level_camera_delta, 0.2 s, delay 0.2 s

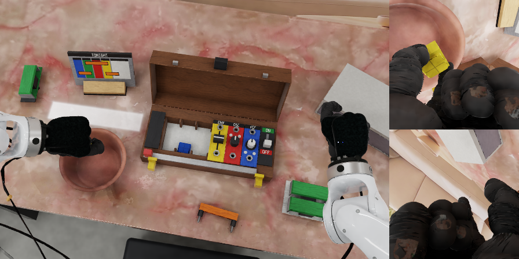R 318 771 338, 5 84 54, -8 55 -83, 35, tips 8 -122 200, 5 -171 199, 8 -122 129, 21 -120 123, 31 -118 111. L -264 857 312, -1 100 -1, 91 2 42, 31, tips -9 121 189, -10 167 192, -1 122 126, 9 123 120, 18 125 101. Camera 957, 0 93 38, 100 0 0

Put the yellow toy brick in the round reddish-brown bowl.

R500500500500500500503t500500500i500500500r500500500 L501540497499500500490i500500500
